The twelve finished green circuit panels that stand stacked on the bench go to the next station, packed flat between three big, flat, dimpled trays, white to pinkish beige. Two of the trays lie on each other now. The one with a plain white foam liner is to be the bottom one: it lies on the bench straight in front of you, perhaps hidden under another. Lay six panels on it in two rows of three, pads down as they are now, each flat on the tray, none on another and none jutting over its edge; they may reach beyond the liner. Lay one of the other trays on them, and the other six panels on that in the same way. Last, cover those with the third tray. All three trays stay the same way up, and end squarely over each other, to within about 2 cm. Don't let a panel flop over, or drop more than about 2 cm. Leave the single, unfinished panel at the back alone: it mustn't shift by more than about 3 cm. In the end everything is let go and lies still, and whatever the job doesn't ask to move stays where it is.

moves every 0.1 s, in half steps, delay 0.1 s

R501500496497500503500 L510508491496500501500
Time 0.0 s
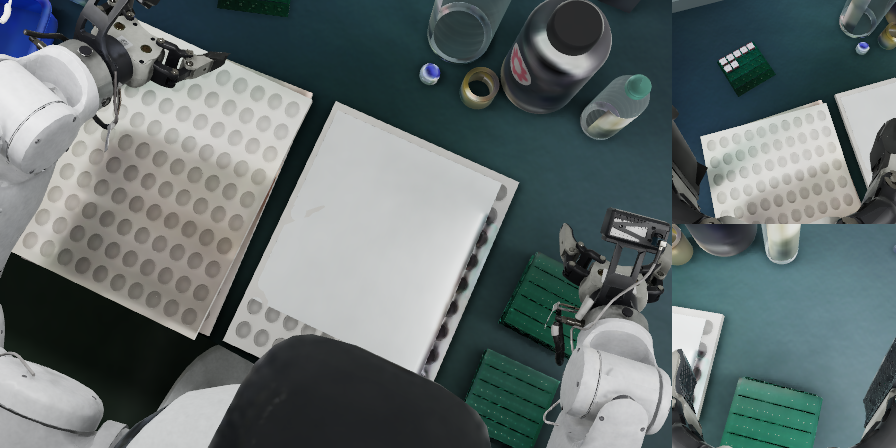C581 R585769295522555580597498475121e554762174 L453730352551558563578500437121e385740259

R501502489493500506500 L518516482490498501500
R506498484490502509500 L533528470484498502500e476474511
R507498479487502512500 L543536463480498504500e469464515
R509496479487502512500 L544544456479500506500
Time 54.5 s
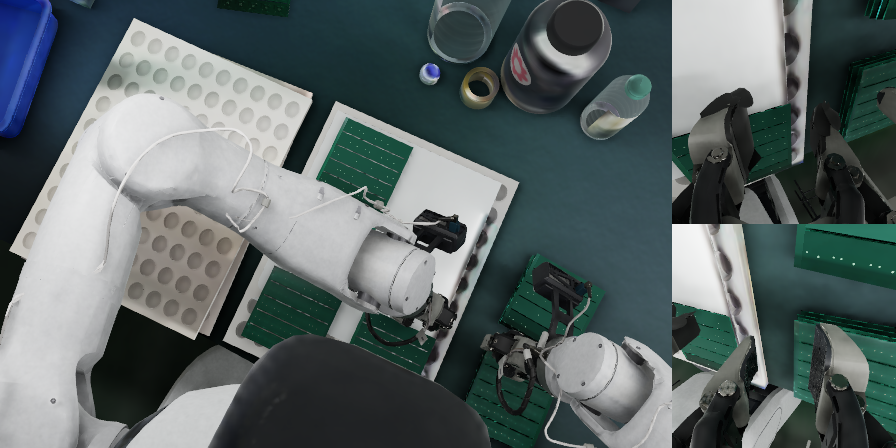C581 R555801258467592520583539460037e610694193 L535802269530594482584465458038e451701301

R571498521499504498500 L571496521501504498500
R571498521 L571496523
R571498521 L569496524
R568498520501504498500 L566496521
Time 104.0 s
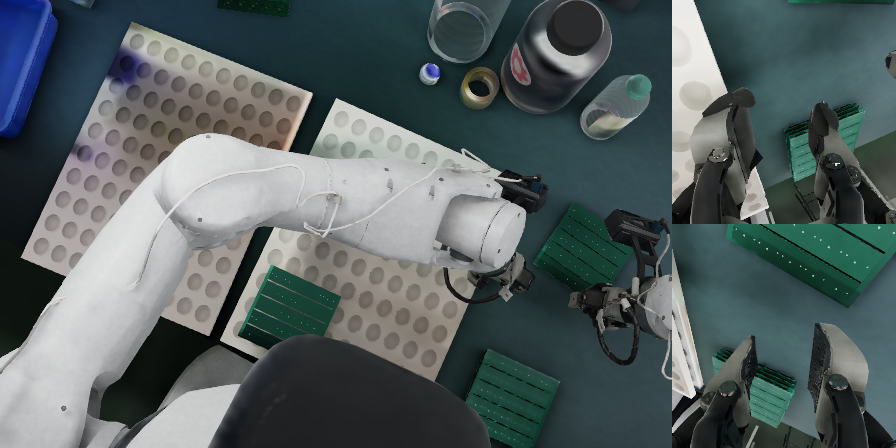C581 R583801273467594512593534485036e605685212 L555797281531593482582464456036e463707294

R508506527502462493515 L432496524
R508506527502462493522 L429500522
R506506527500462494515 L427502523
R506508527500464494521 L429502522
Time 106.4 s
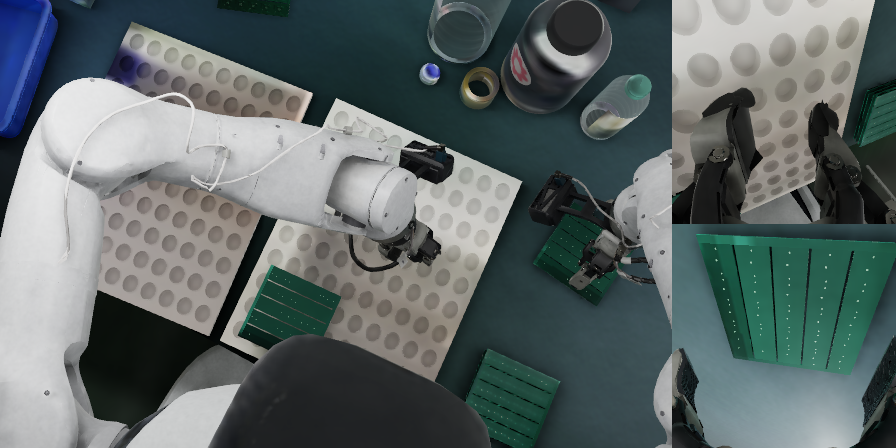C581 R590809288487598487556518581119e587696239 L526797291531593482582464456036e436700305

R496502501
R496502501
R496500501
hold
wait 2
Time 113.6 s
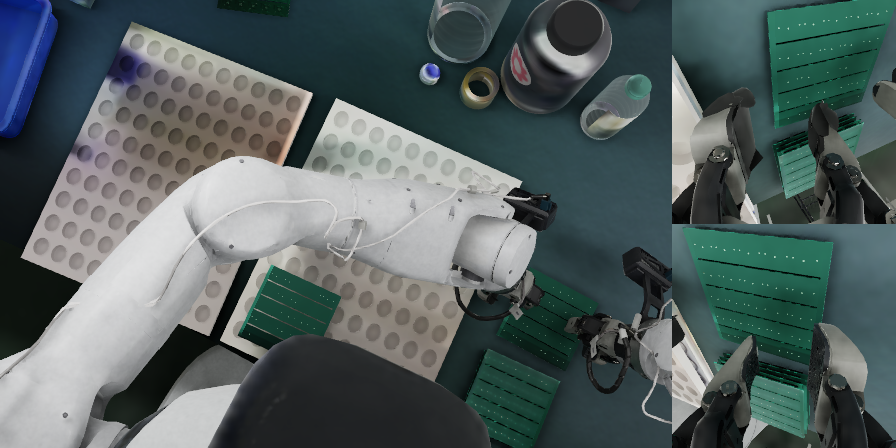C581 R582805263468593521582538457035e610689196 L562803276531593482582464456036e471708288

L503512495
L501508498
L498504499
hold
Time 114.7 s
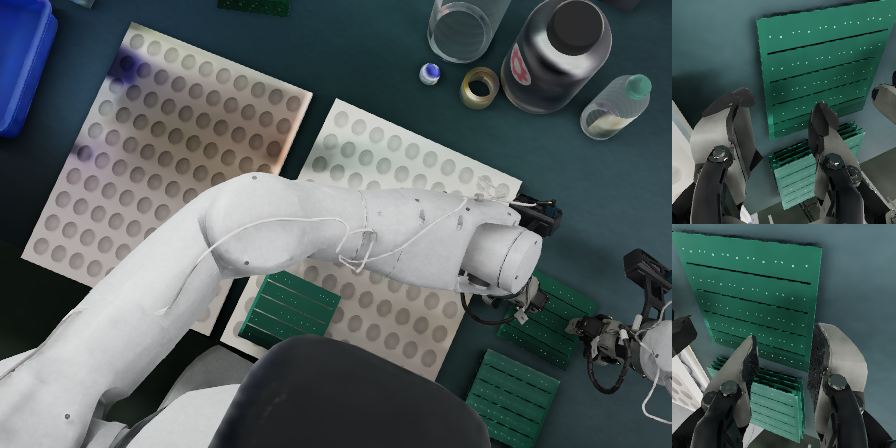C581 R583809263469593521582537457035e610691198 L564808274531593482582464455036e474711284

R504522499 L503526497
R502512499 L501514498
R495504504 L507506496
R488502508 L512502492
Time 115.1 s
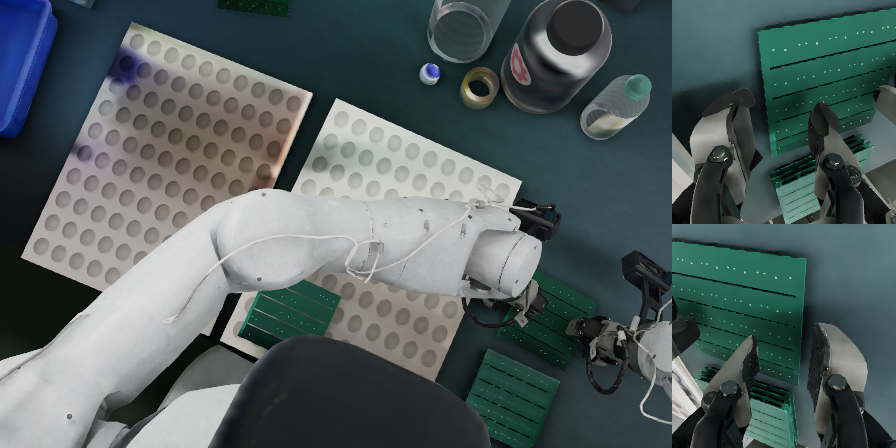C581 R584812263469593521582537457035e609692200 L565812273531593482582465455036e476714281

R484500509 L514498490e508514483
R483498507 L512498492e506514486
R489496505 L510496491
R493494504 L507492494
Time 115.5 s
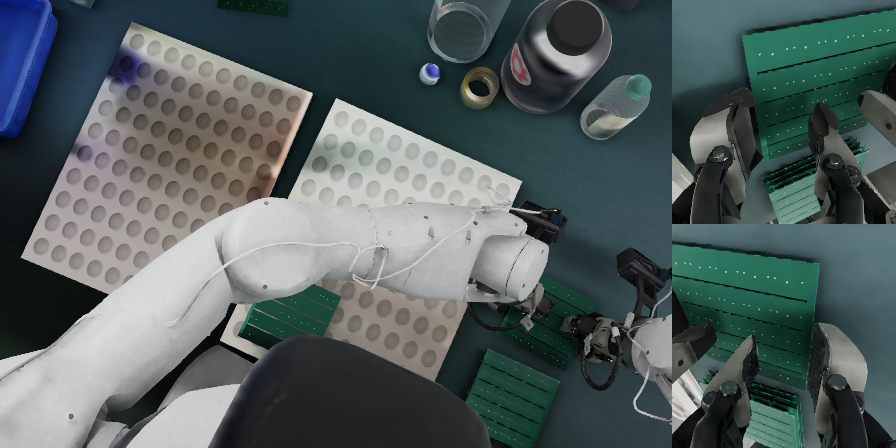C581 R582812264470593520582537456035e609692200 L567812273530594482582465455036e477715279

R491482505 L505482495
R491470505 L507470494
R491460507 L509458493
R491454505 L509452493
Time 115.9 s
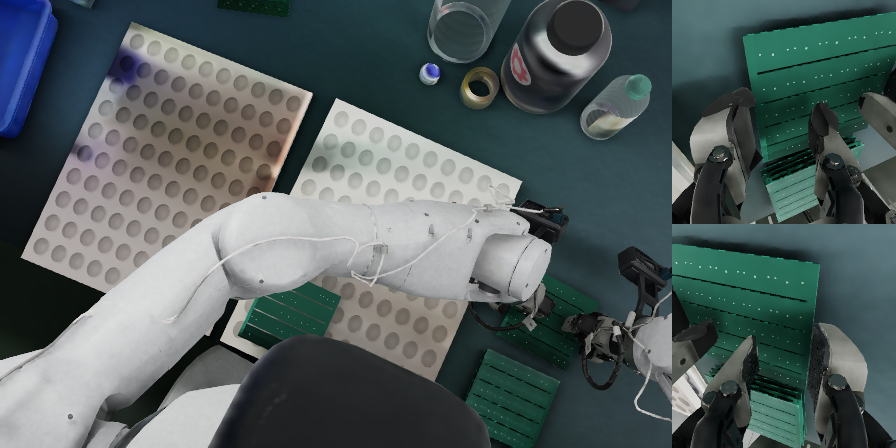C581 R582808264470593520582536456035e610690198 L566808273530594483583466455036e476713281

R491456507 L510454493
R491462507 L510458493e494492510
R491476505 L509474493e495500505
R490490503 L509486489
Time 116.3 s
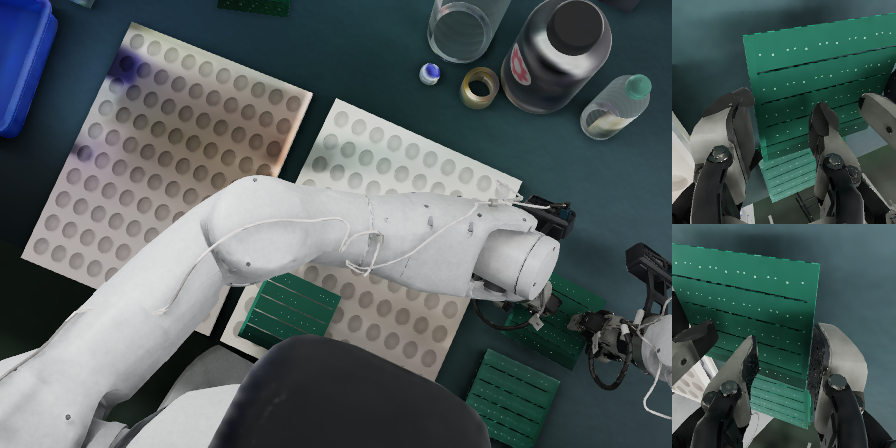C581 R582801264470593520582536456035e610688195 L567801273530594483583466455036e475711284

R488496501 L507494488
R488496503 L507494490
R488496503 L507494490
R488496503 L507494490
R488496503 L507494490
R490496503 L507494490
R479496506 L496494493
R468496511 L487494498
R453496518 L470494504
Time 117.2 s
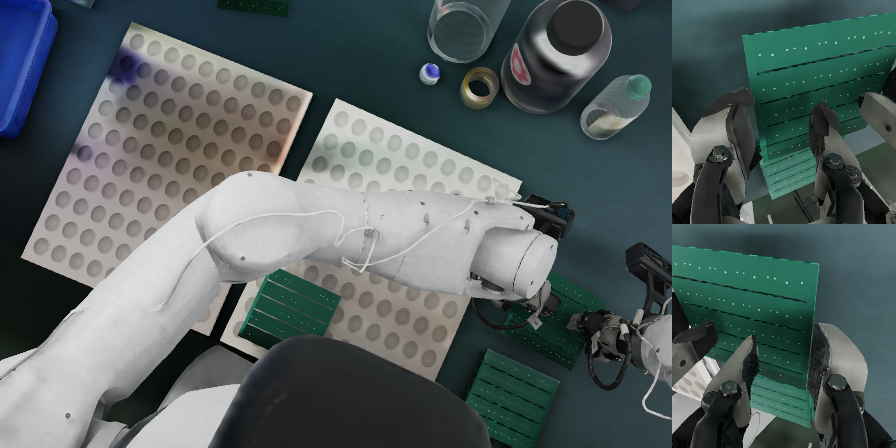C581 R581801264470593520582536456035e610688195 L565801273530594483582466455036e473711285

R443496520503496503500 L460492507
R432496524503494503500 L451492510498500499500
R428496525 L445492511
R424494526 L444492514498498499500
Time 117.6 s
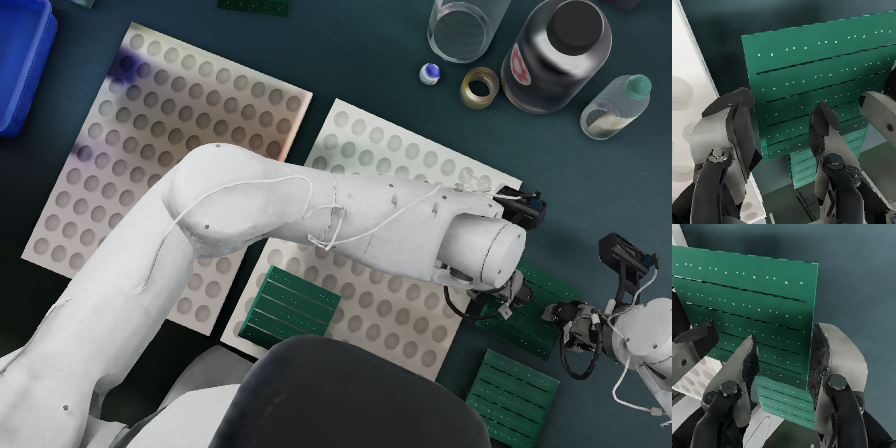C581 R571801268469593521582537457035e609688200 L555802277530594483583466455036e464710292

R424496526501494502500 L444492514
R424496526501494502500 L444492514
R424496524 L444492514
R424496524 L444494514e449476525
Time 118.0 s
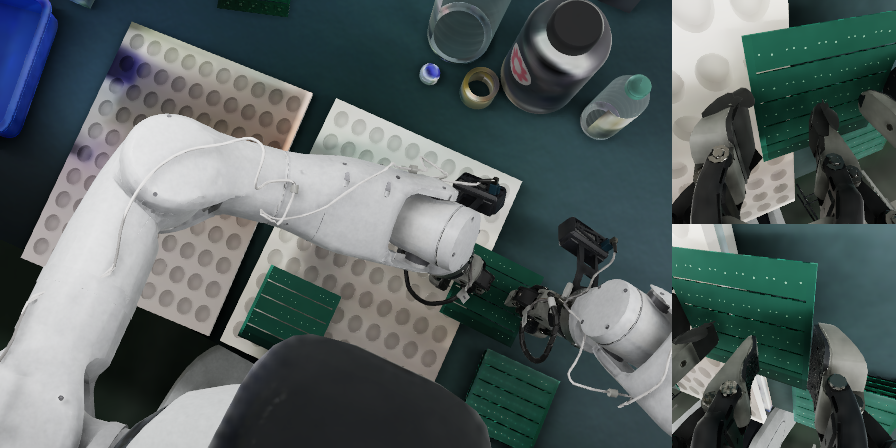C581 R557801273469593520583537457035e607689210 L541801282530594483584466457036e450708299

R424496524 L444494514499500498500e450474522
R424494526501494502500 L442492516
R424494524501494502500 L444492514
R424496526e482524538 L444494516499500498500
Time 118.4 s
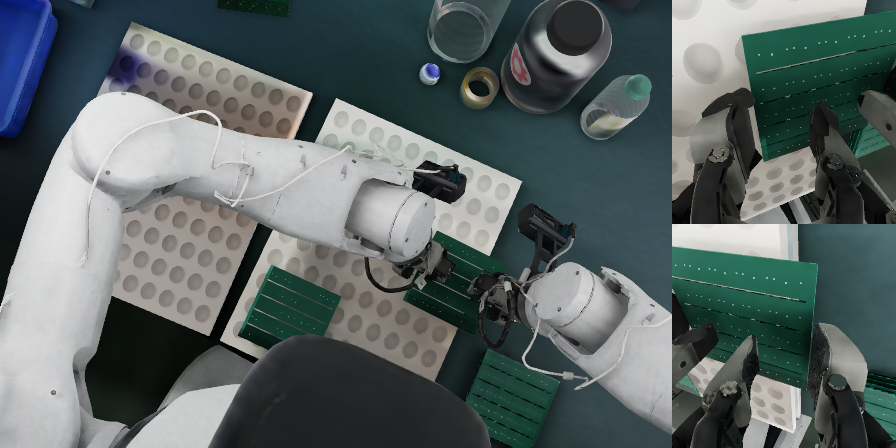C581 R545801277469593519583536458035e604691217 L529801285530594483584466457036e440705303

R426496525e479526537 L444494514
R424496526503496503500 L444494516499498496500
R425496528502494501500 L444494516
R427496527 L444494516
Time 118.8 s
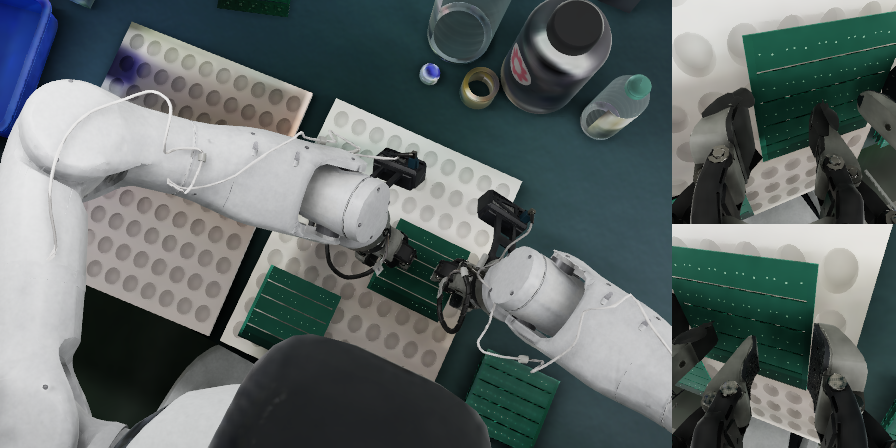C581 R532801282469593519584536459035e599695225 L516801290530594484584466459036e428702305

R427494527 L444492516
R426494525 L444492516
R424496526 L444494516499500498500
R424496526502496501500 L442494515
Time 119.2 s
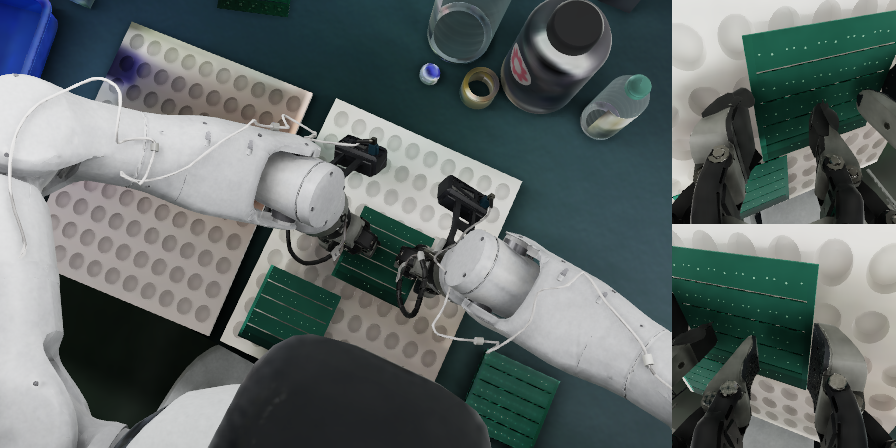C581 R518801287469593519584536460035e591699234 L502801295530594484585466459036e416698304

R424494526501494502500 L442494515498498499500
R427496527 L446494515
R430498526 L449496517
R454496515 L473496506
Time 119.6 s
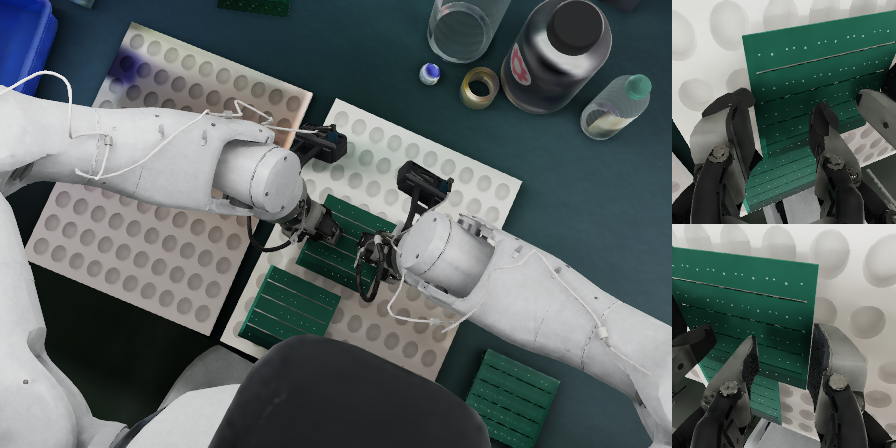C581 R505802292469593518585536461035e584702241 L489801299530594484585466460036e406695303

R466502512 L484502502
R466508512 L484506502
R469508509 L490508501
R483506505 L501508498
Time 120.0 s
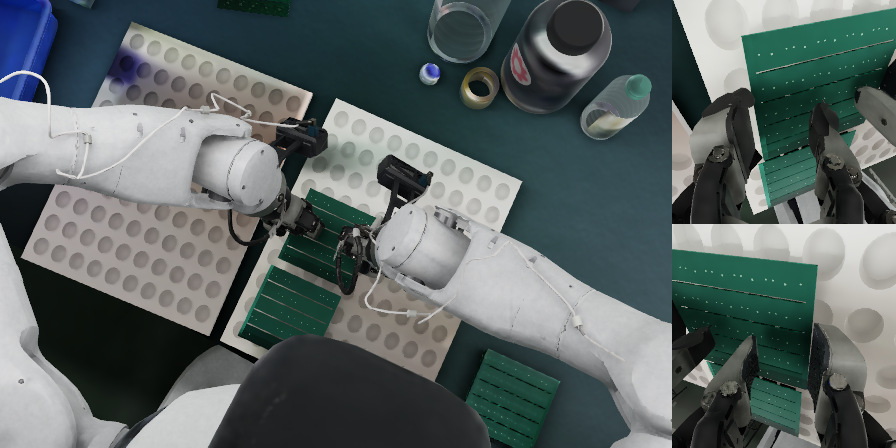C581 R501803293469593518585536461035e580704243 L485803301530594484585466460036e403695301

R494502502e495488505 L501504498
R499500498e499484504 L498502499
R505500496 L494500500
R510498493 L488498503
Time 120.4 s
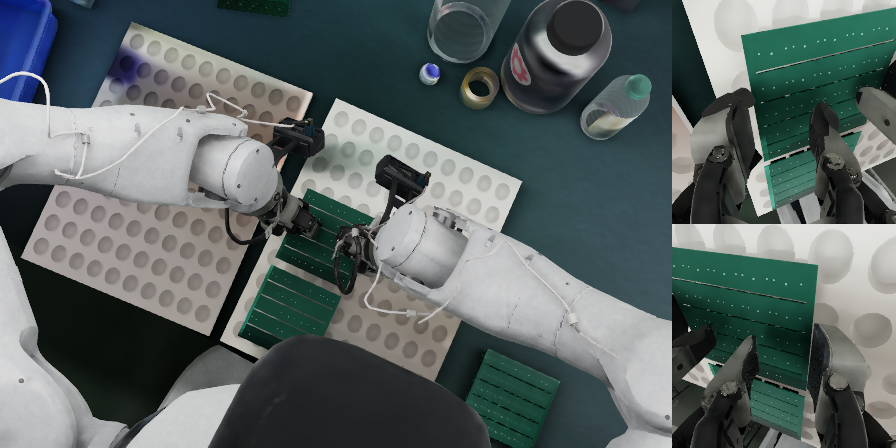C581 R500804293467593518585537462035e579703244 L484804301531594483585465460036e402695301

R510490493 L489490505
R507484496 L493482506
R504474499 L497474505
R504468499 L497468505
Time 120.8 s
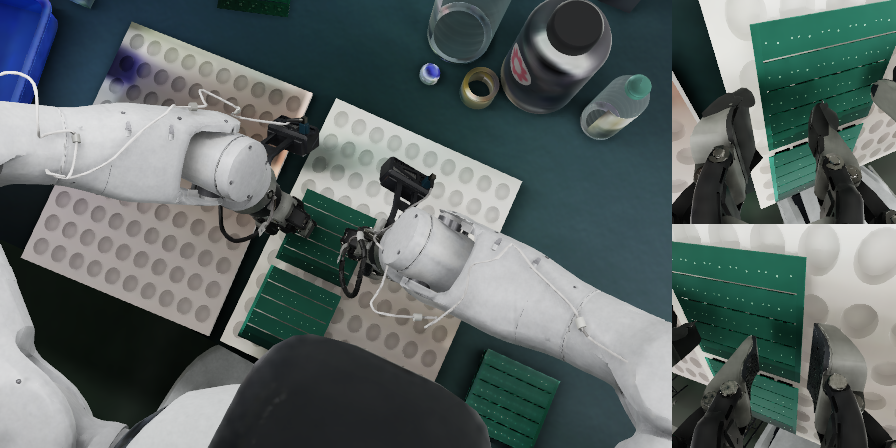C581 R502801292468593518585537462035e581701243 L482801301531593483585465460036e400693300

R502478499 L499478504
R500490500 L502490506
hold
hold
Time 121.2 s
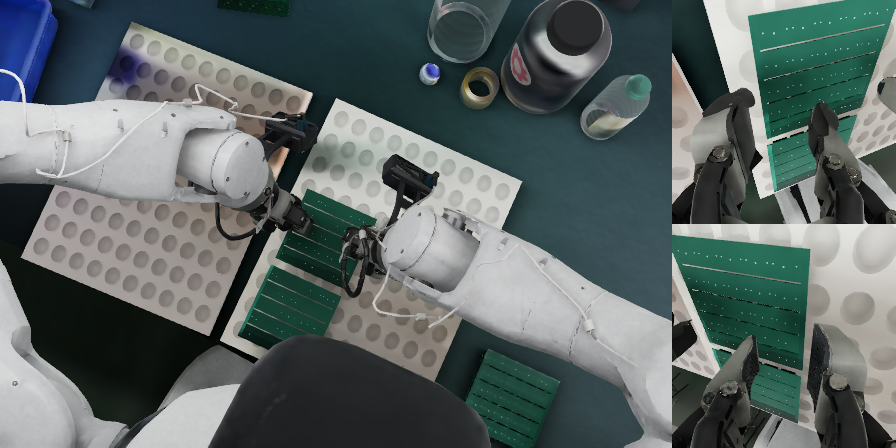C581 R503798292468593518585537462035e583701242 L482798302531593483585465460036e399692300

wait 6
Re511526488
Re518552476
R495504497e518566470
R497502497e513560471
hold
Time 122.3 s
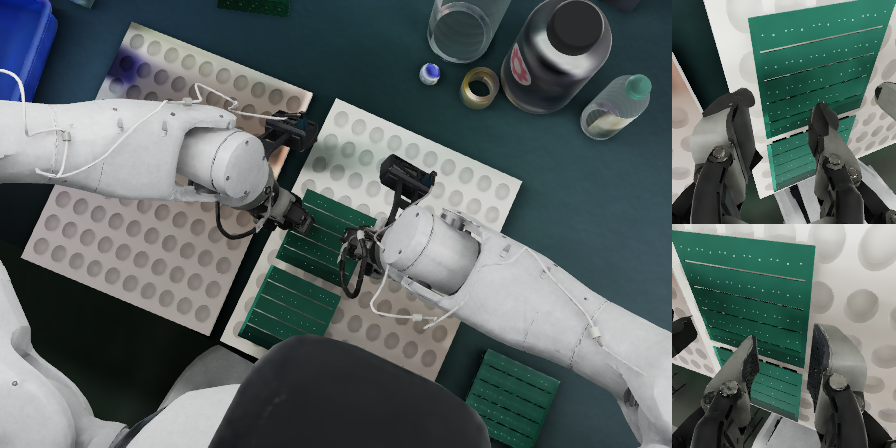C581 R502798292467593518585537463035e584706240 L482798302531593483585465460036e399692300

R507502504
R509502504
R507502502
R505500503
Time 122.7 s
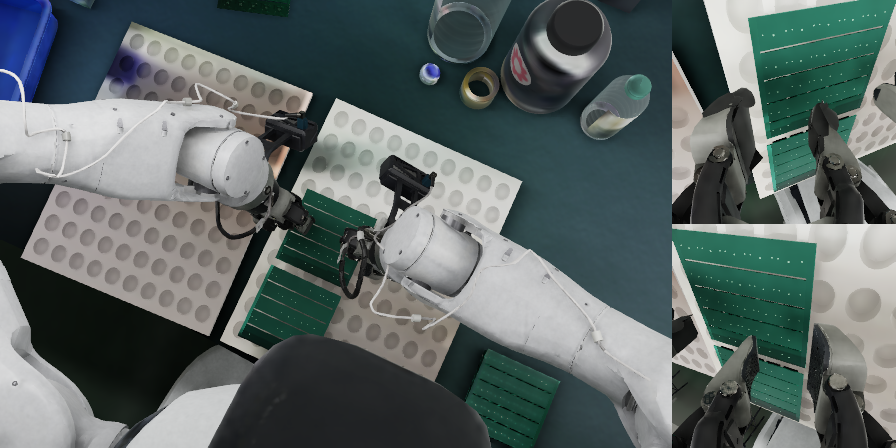C581 R502798292467593518585537462035e585710238 L482798302531594483585465460036e399692300

hold
hold
hold
hold
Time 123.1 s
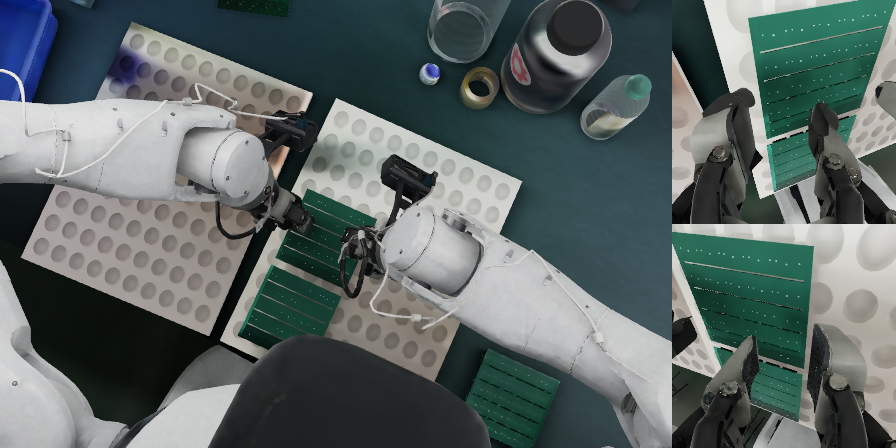C581 R502798292468593518585537462035e586711237 L482798302531594483585465460036e399692300

R512500490 L511502488
R524500481 L521502479
R538502464 L540502459
R546500456e539464470 L550502450
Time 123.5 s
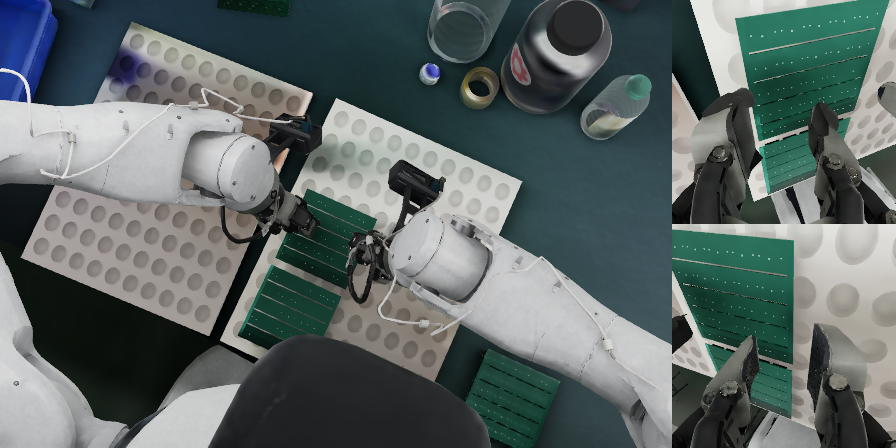C581 R506798289468593518585537462035e588710235 L484798300531594484585465461036e401693301

R553500452e541456468 L557502444
R555500453 L555502445
R555502451 L554502443
R552500450 L554502443
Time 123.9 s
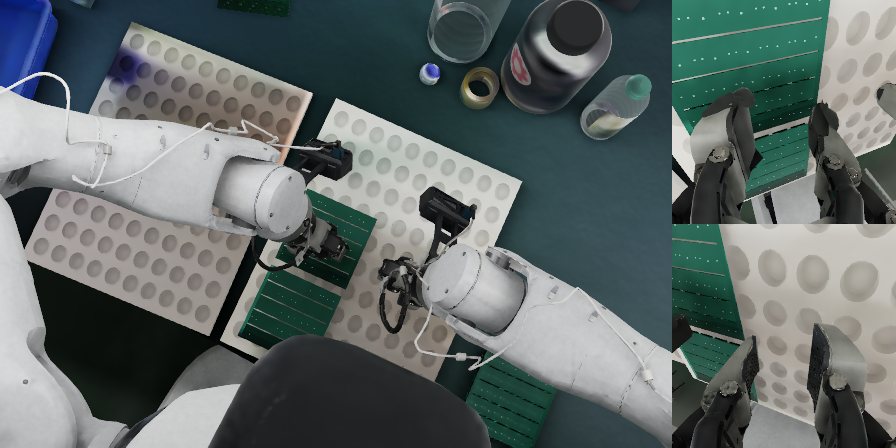C581 R517799279468593518585537462035e597704226 L496798290531594484585465461036e410697303

R552500450 L554502443499500498500
R553500452e532468451 L555502445
R550500450e529468450 L554502443
R553498452 L555502445
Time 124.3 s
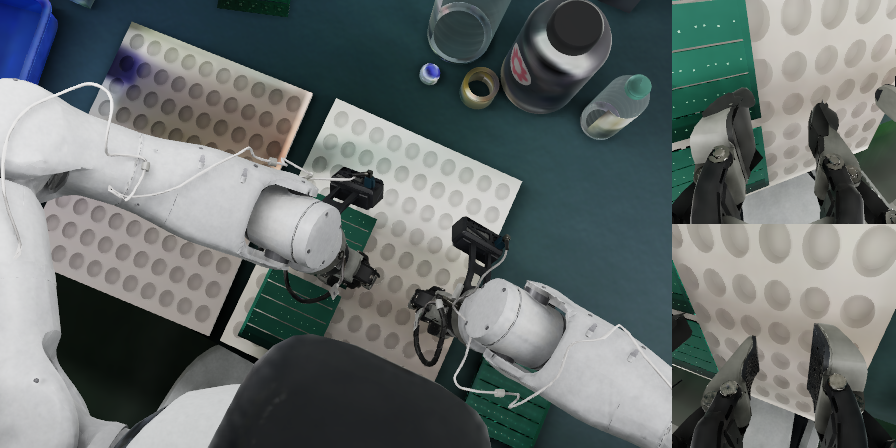C581 R527799270467593518585537462035e603700216 L506799281532594485585465462036e417702304

R552500450 L553504445
R553500452 L553504445
R551500452 L553502445e567512495
R551498452 L556502447e571506494
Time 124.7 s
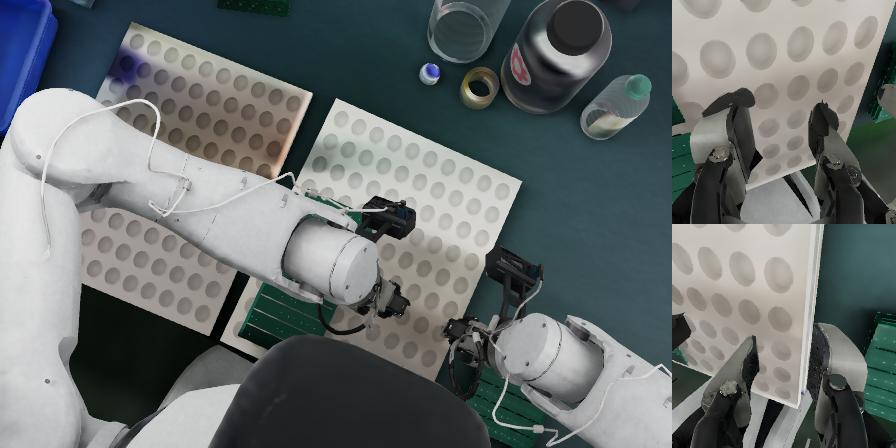C581 R539799259468593518585537462035e609696202 L518799269532593484585464462036e430708303

R551498452 L555502451
R551500452 L552502450
R551500452 L553502445
R551500452 L554502447e574498483
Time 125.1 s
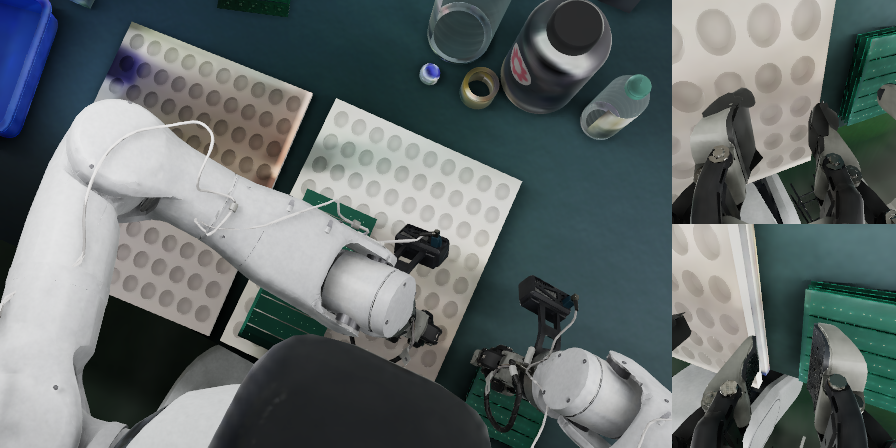C581 R550800249468593518585537463035e611694187 L528799260532594485585465461036e443710301

R551498454 L556502447e578488482
R548498457 L552502456
R528498475 L531502470
R521498479 L525502472
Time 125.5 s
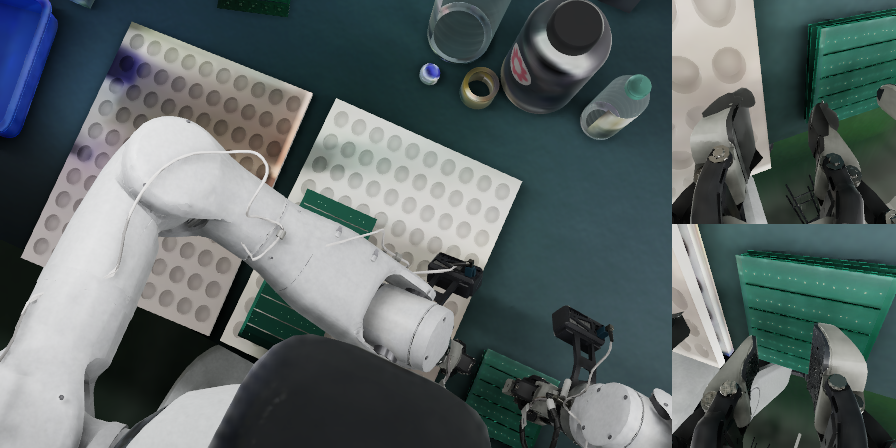C581 R559800241468593518585537462035e610695172 L538799251532593484585464461036e455709297

R524498476 L528502473e548478484
R524500476 L531500468e553470483
R520498484 L523502485
R517500487 L517502487
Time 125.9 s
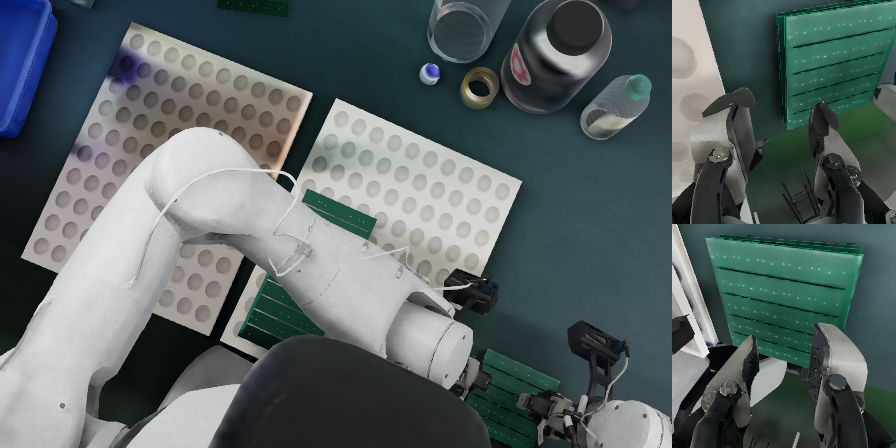C581 R564800236468593518585537462035e608697164 L543799247532593484585464461036e462707295

R514500490 L514502484
R512500490 L512502484e528480488
R510498493 L510502485e528474490
R511498495 L509502495
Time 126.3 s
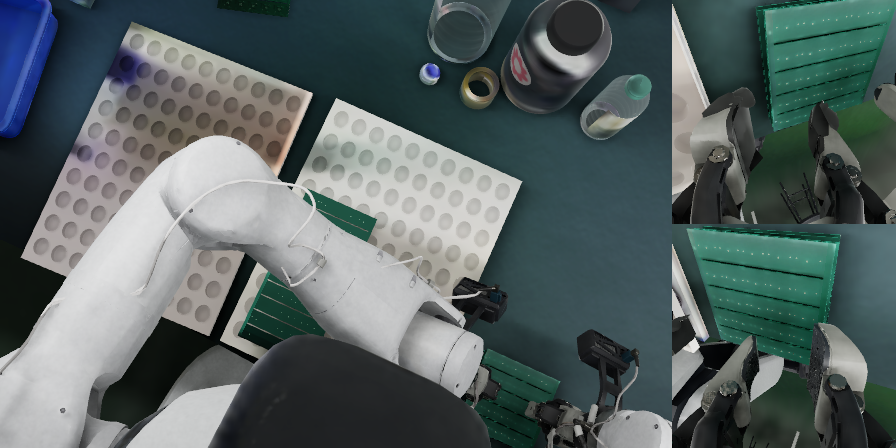C581 R566800234467593518585537462035e606698159 L545800244532593483585464462036e466706293

R511498495 L509502493
R511500495 L509502489500498500500
R506500498 L506502490
L504500491e513488494
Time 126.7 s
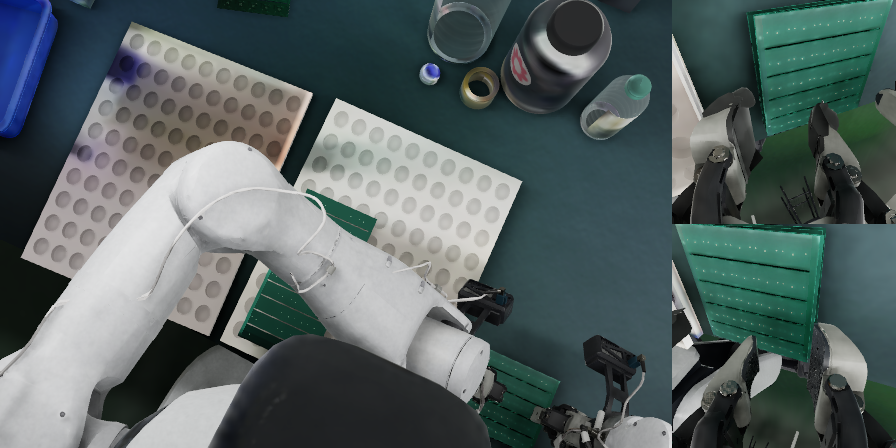C581 R568800233468593518585537462035e605699157 L547800243532593484586464462036e468704292

L501500496e512486497
hold
hold
L501502496
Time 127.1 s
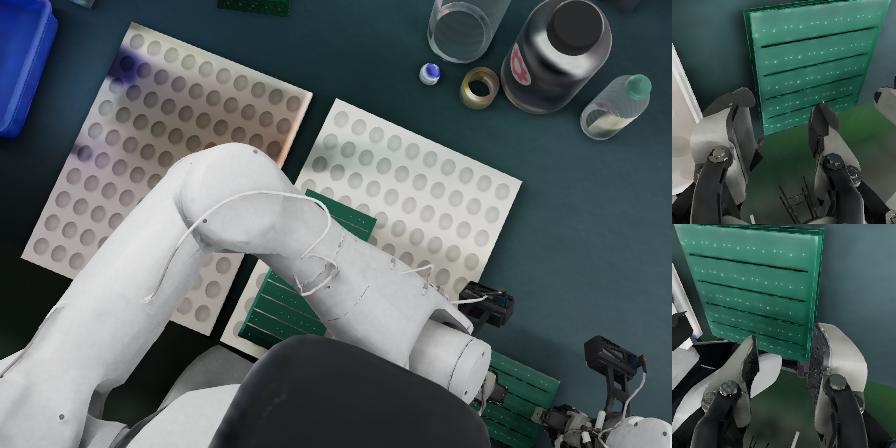C581 R568800233468593518585537462035e605699157 L547800243532593484586464462036e469703291

hold
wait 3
R501510502 L502512499
R499524504502498499500 L502524499500502500500
R498534499 L502532499
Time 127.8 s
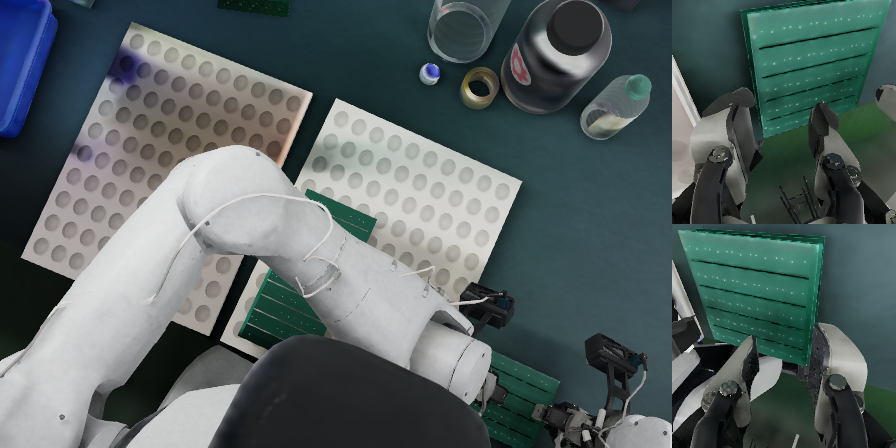C581 R568802234468593520585538463035e605699159 L548802243532593484585464462036e470704290

R497536497 L502534501
R499526496 L502524501
R498516494 L500514500
R493508498 L507506496
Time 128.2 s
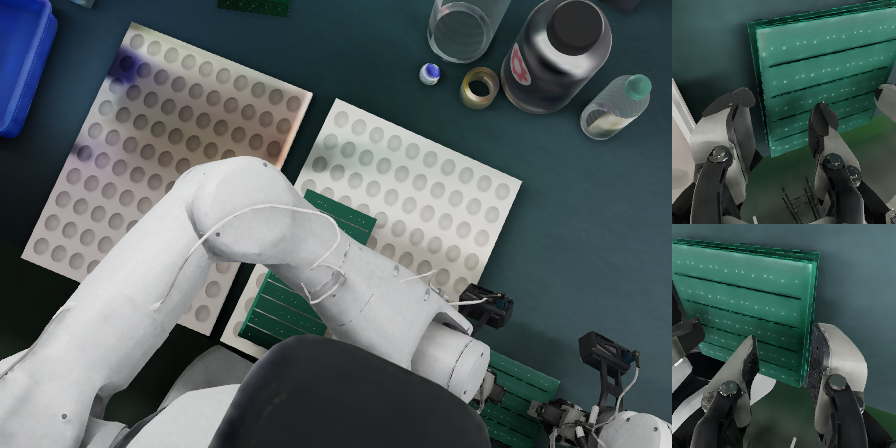C581 R568806235468593520585537463035e608697164 L548807243532593484585464461036e471707289

R488504501 L511502495
R486502502 L513500494
R484502501 L511498495
R489498499 L507494496
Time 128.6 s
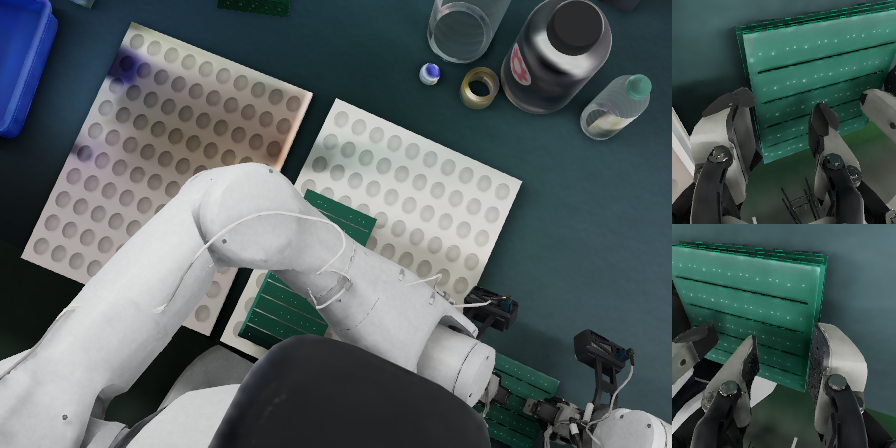C581 R566807235469593519585537463035e608697166 L550808242531594484585465461036e472707288

R491494498 L505492496
R490484501 L507480496
R490474501 L508470498
R490468503 L510464499
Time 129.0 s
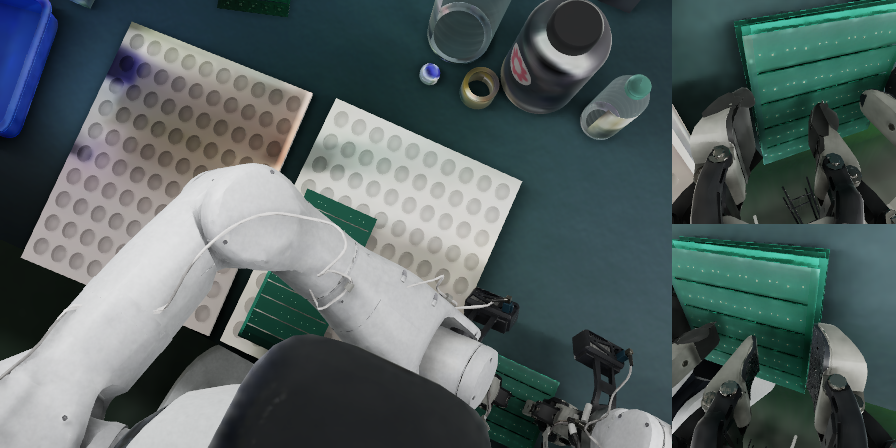C581 R566805235469593518585536462035e608697165 L550805242530594484585466461036e472706288

R489466505 L510464499
R489478505 L510474499
R489490505 L510486499
R490496501 L510490497
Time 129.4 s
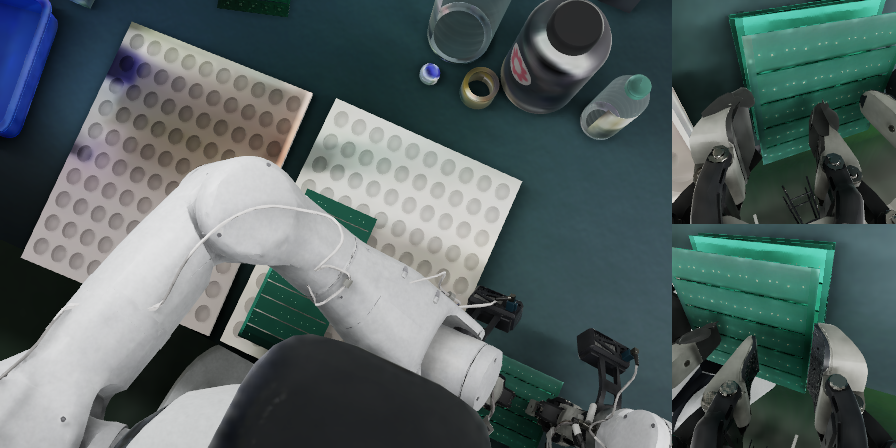C581 R566801235469593519585536462035e607697162 L550802242530594484586466461037e472704289

R490496501 L510490497
R490496501 L510490497
R490496501 L509490495
R488496501 L509490495
R488496501 L510490497
R482496511 L504490505
R476496519 L498490515
R469496532 L489490528
R464496541 L484490538
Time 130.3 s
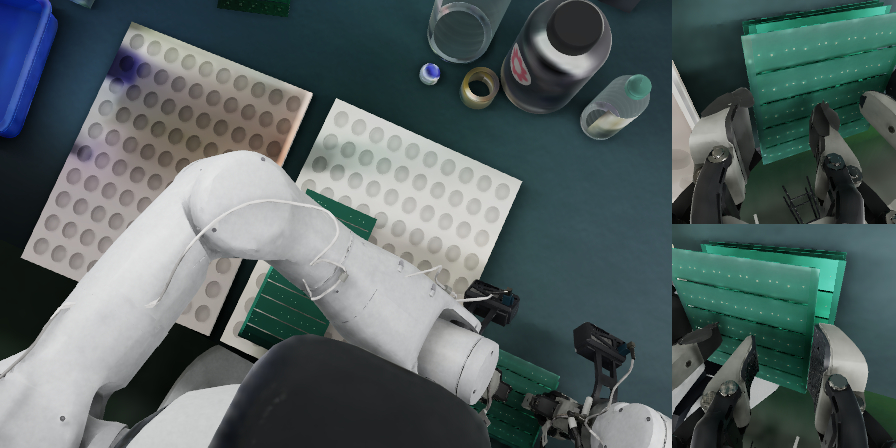C581 R564801238469593519585536462036e608696166 L548802245530594485586466461037e470703290

R458496551 L478490548
R456498556 L476490553
R456498558 L474490555
R456496558 L474490555
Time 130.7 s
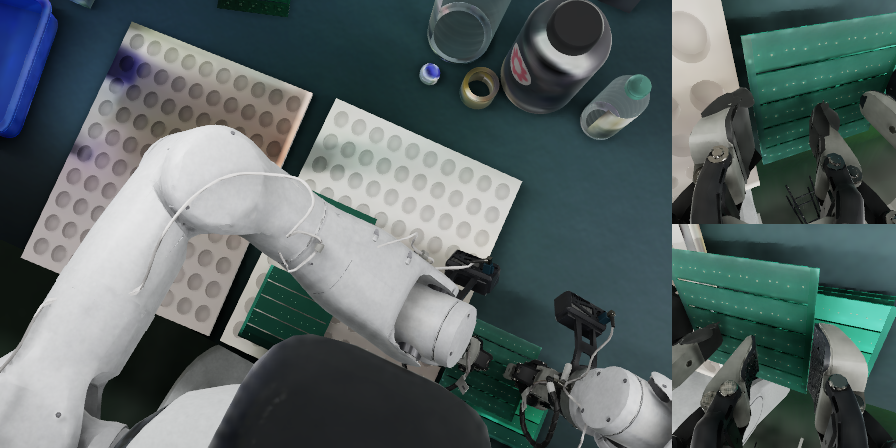C581 R558801249469593519585536462036e611693183 L541802256530594484586466461037e463700296

R454496559 L474490555
R454498559 L474490555
R454498559 L474490555
R454498559 L474490555
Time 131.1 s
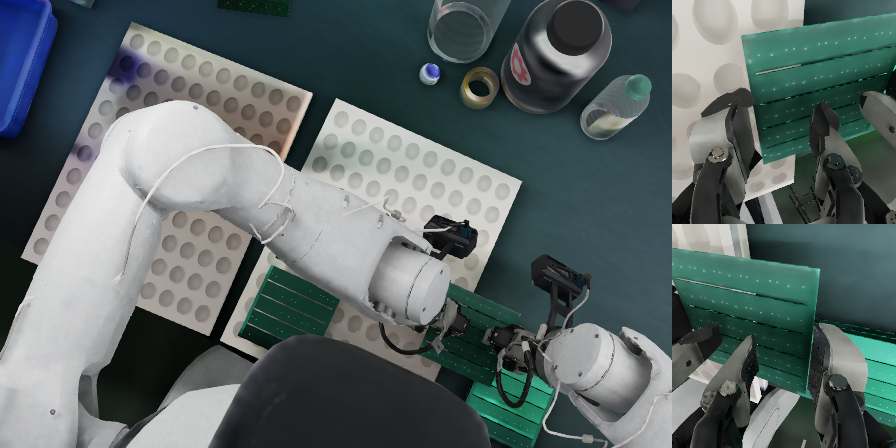C581 R551800261469593519585536462036e610693198 L534801267530594484586466461037e455695300

R455498561 L475490557499502498500
R455498561 L475490557
R455496561 L475490559
R455496561 L473490558
